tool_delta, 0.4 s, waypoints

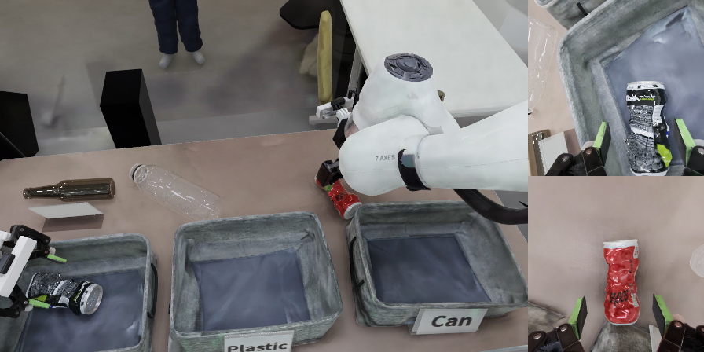R 168 661 568, -10 97 22, 88 -1 47, 78. L -370 658 327, 50 86 15, -17 26 -95, 72. Camera 748, 0 75 66, 100 0 0

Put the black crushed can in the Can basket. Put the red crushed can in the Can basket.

R494504538500500500500 L483511529500500500499
